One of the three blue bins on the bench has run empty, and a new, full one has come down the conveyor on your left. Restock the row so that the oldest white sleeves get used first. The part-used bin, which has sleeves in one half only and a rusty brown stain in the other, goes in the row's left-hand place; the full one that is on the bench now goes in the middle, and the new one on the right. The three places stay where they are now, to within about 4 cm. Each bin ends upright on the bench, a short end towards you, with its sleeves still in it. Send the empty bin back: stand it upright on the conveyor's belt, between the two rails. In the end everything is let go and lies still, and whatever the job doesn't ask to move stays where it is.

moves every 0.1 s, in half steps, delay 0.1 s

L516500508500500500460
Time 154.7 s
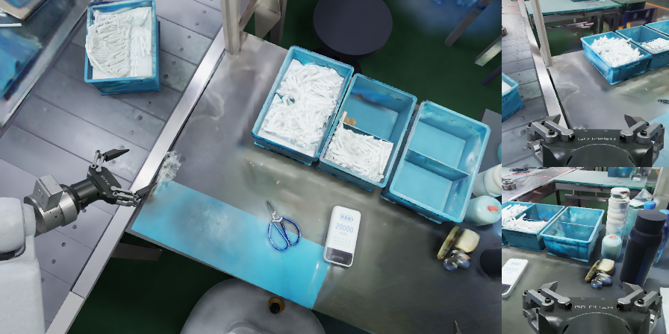C575 R618704222511555583599502485102e551667091 L440704306560558555565503424102e405675177

L533502516500498500460
L567500530498498501460
L591500540498496501460e498516538
L617496551500496500460e502524556
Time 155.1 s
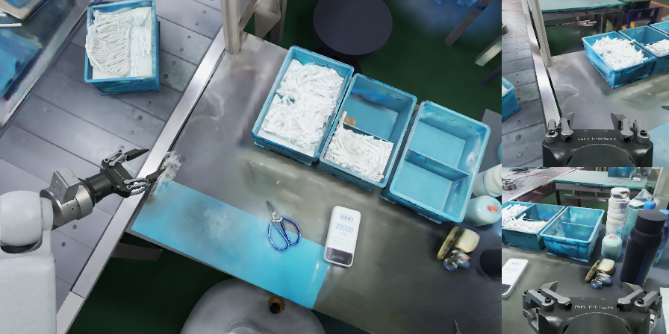C575 R618704222511555583599502485102e551667091 L448705311558559556568502427055e404677182

L628500552498496501470
L636498555498498501485
L631514549495498504495
L637520547493496505500e434422669
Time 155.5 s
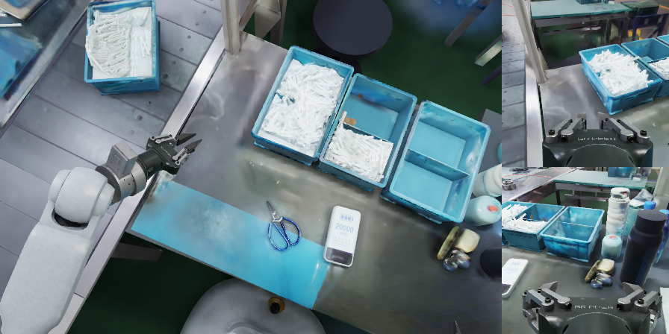C575 R618704222511555583599502485102e551667091 L472703324556558559571502430019e393670199

L633512544495496504500e479452672
L630510541497496503500
L630508541497494503500
L634506535497494503500e567508648
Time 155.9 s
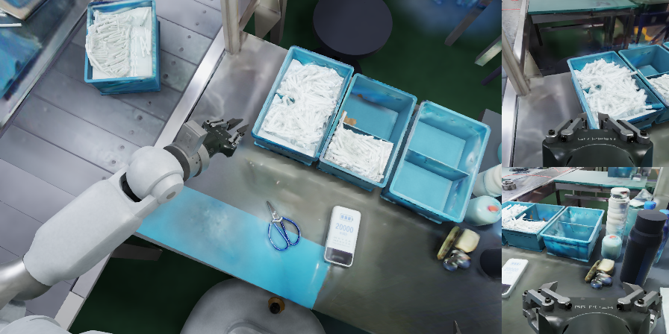C575 R618704222511555583599502485102e551667091 L500705334552561560575501434019e390662232

L632506531497494503500e585514634
L632508520497494503500
L629506513498492501500
L626508499496492502500
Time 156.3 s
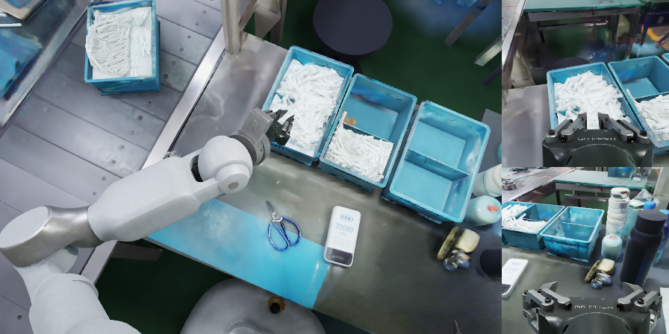C575 R618704222511555583599502485102e551667091 L527706339547564561579501438019e408668257

L621508493496492502500e619530561
L618506481496492502500e623532544
L616510471495490504500
L617512453494490502500
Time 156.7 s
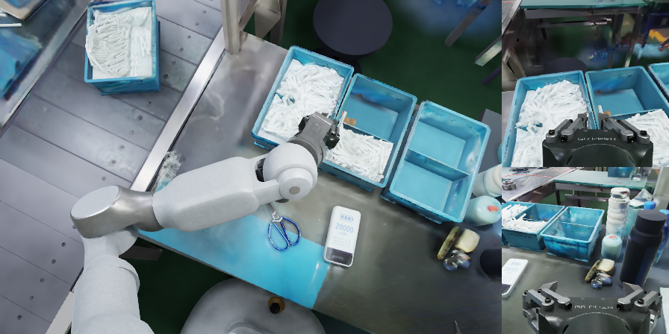C575 R618704222511555583599502485102e551667091 L551707337542566563583501444019e434676268

L615510443496490502500e627522507
L603512431494490502500e616510503
L596508425495492504500
L586512420495490504500
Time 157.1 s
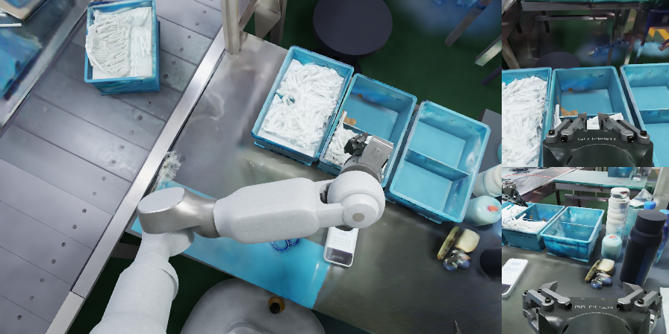C575 R618704222511555583599502485102e551667091 L574709324536568564587500451019e460681268

L581512418494486502500
L568520434496490502500e579490493
L559526454e554478510
L530528489
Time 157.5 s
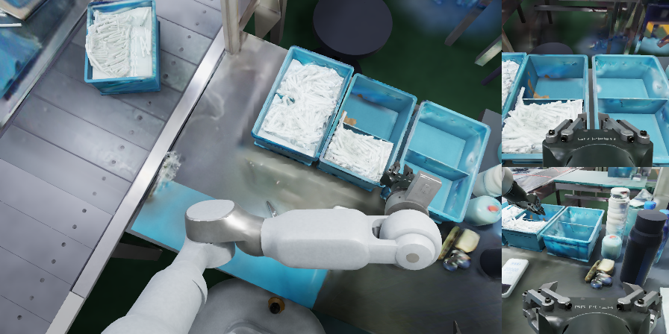C575 R618704222511555583599502485102e551667091 L590712309531571564590500457019e479682264

L519528499
L505516507e505484517
L504504500e503484518
L502496504
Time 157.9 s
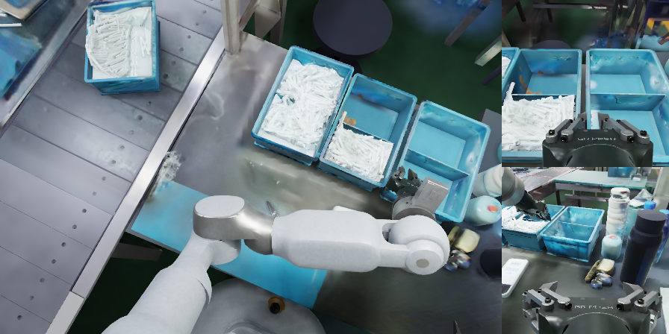C575 R618704222511555583599502485102e551667091 L593716308530571564590500457019e482680266

hold
hold
L504516514
L507530527
L507536536e501478523
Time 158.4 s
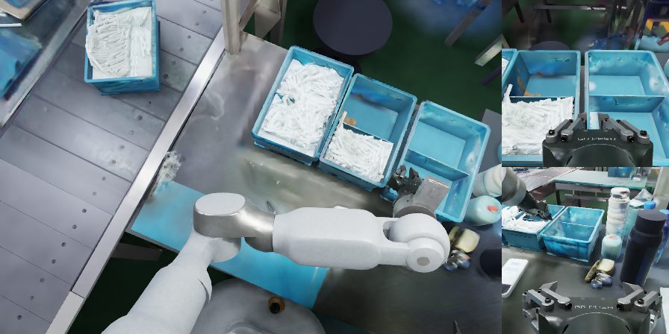C575 R618704222511555583599502485102e551667091 L594717310531571564590500457019e482679267

L508534536e503474527
L508528534
L508530529
L512530528
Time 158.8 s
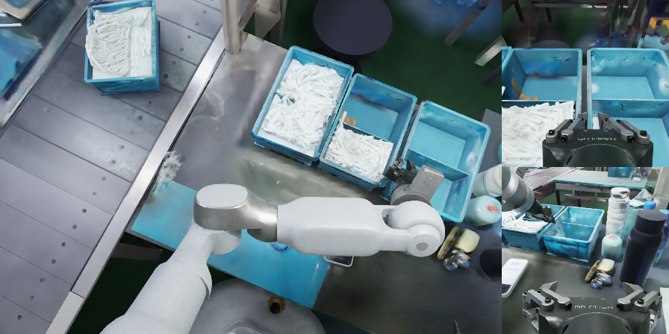C575 R618704222511555583599502485102e551667091 L596724316530571564590500457019e483675270

L512528528
L510526524e512482512
L507524523e510480513
L504510516
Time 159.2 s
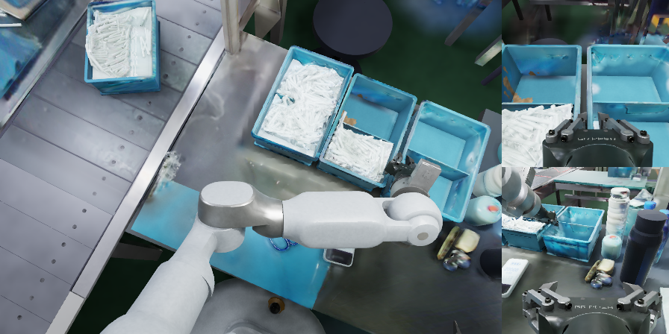C575 R618704222511555583599502485102e551667091 L599729321530571564590500457019e485674271

L500504504
hold
hold
L500500500501500502482
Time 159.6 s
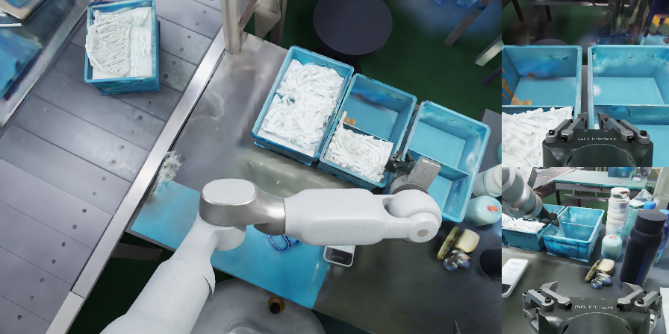C575 R618704222511555583599502485102e551667091 L599730322530571564590500457018e485672272

L500500500501502502482
L501500497500502500491
hold
hold
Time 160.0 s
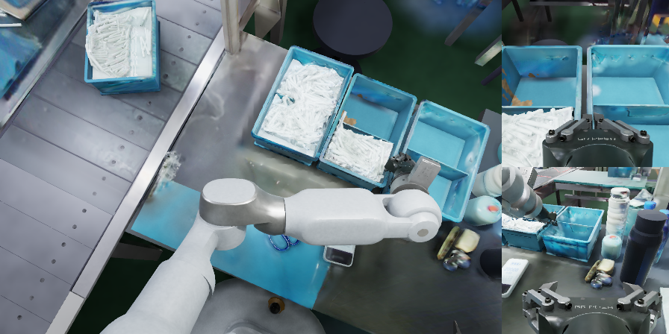C575 R618704222511555583599502485102e551667091 L599730322530571564590501457004e485672272

hold
L502480499
L502462499
L503420501
L506384504
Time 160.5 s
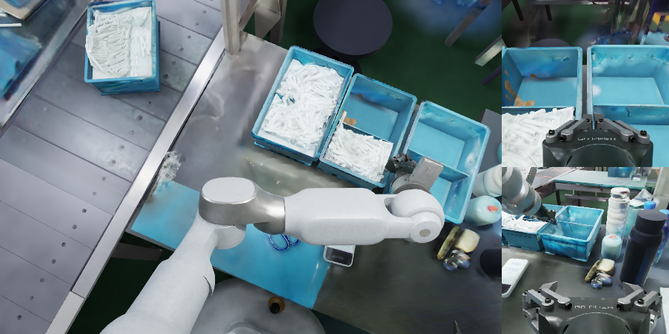C575 R618704222511555583599502485102e551667091 L598727322529572564590502457004e486671273

L513364505
L512368502
L492392506e493446540
L473410509e474444546
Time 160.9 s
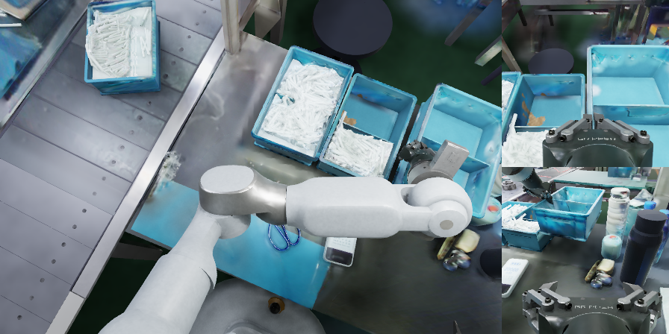C575 R618704222511555583599502485102e551667091 L598704322529572563590502457004e485665278

L427438527504490498497
L397458528501482497497
L377478528501482497497e397390569
L369474540506484500497e389406551
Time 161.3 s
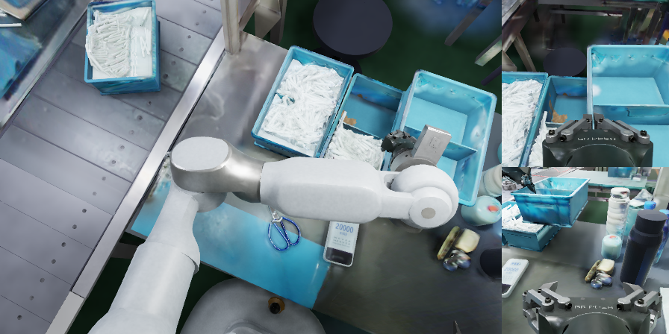C575 R618704222511555583599502485102e551667091 L580695326523572565594501465004e473653288

L367488530502486499497
L368490527502486499497
L367490530501484497497e390460501
L369488529503484497497e392466491
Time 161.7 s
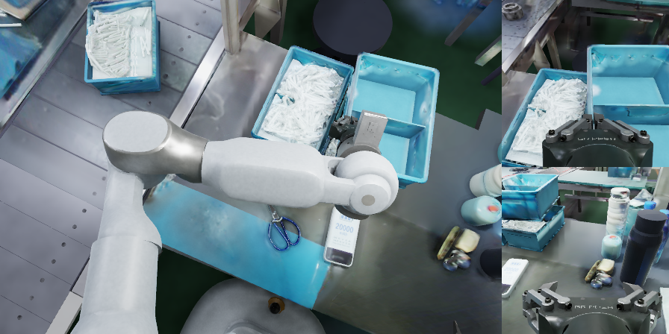C575 R618704222511555583599502485102e551667091 L551694333515572568597502477004e450640293

L370488531504484498497
L369490529502484499497
L367492530501482497497
L367490530501482497497
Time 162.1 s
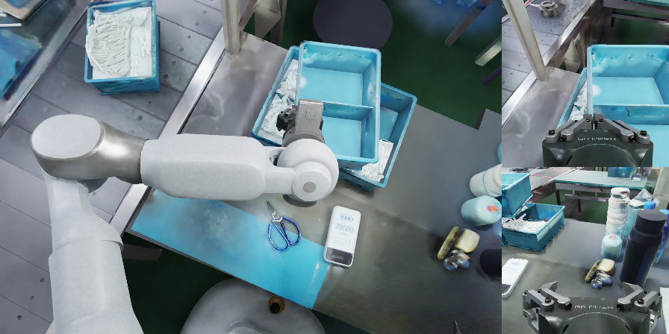C575 R618704222511555583599502485102e551667091 L522694340506571570599502490004e427635288

L367492525501482497497
L366490522501482497497
L364492516502482499497
L365490514504480498497
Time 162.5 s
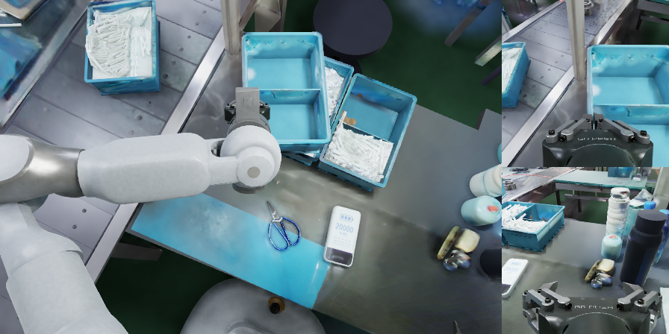C575 R618704222511555583599502485102e551667091 L493694345496572570600502503004e407629277

L364492507502480499497
L362492502502480499497
L361492495502482499497
L363492490501482497497
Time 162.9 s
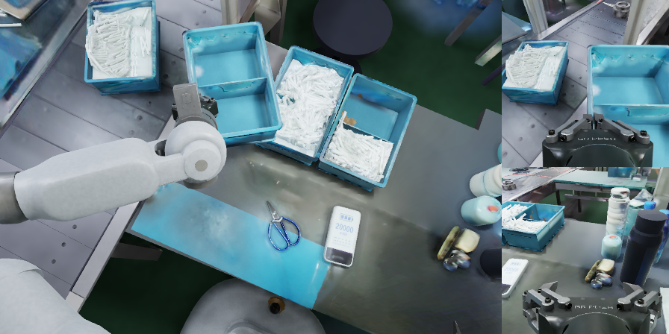C575 R618704222511555583599502485102e551667091 L463693345486571569598502518004e390622261

L363494484502482499497
L362494482502484499497
L363496473502484499497
L361494469503482501497
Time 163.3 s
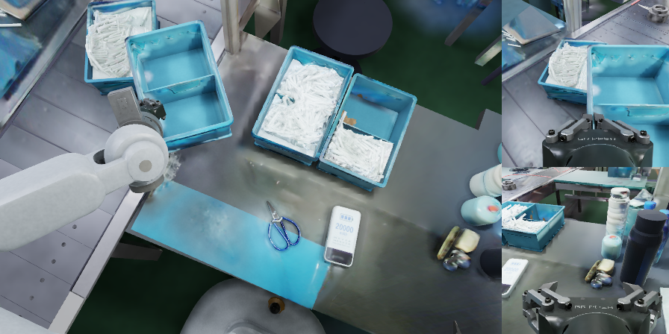C575 R618704222511555583599502485102e551667091 L434693341478571567595501530004e379612242

L365496463502482499497e485420413
L364494462502482499497e496412417
L363490458502482504497
L364492455503482501497
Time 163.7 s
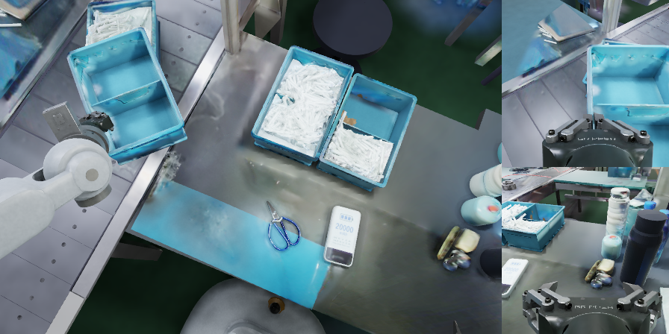C575 R618704222511555583599502485102e551667091 L406693332470571563591501541004e376597223

L362496452502480499497
L360494451503480501497
L365500453503478501497e517450458
L368508454501476502497e517458478
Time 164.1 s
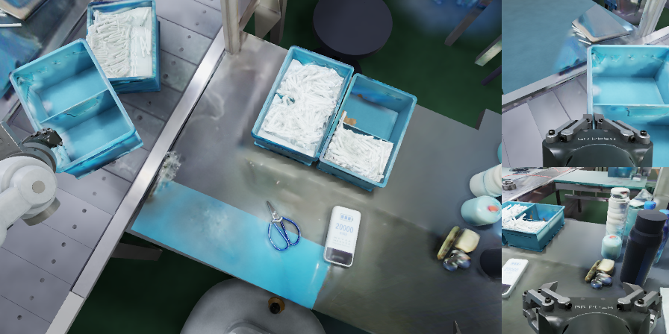C575 R618704222511555583599502485102e551667091 L380694322462571559585501553004e378588208

L391530463501484502497
L411548475503492501497
L445576484
L468592496
